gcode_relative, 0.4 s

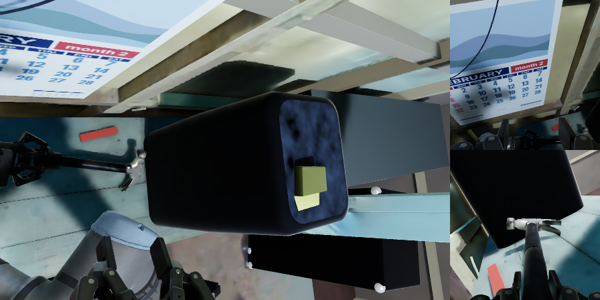R 528 -48 57, -5 -99 -15, -90 11 -41, 32. L 375 52 708, 73 -13 -67, -18 -98 -1, 54. Camera 429 209 1044, 10 -64 -76, -7 -76 64

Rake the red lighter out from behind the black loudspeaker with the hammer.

T1 G91 G1 X2.5 Y0.6 Z-5.9 A0.8 B5.6 C0.5 S0.4
T2 G91 G1 X0.0 Y0.0 Z0.0 A0.0 B0.0 C0.0 S54.1
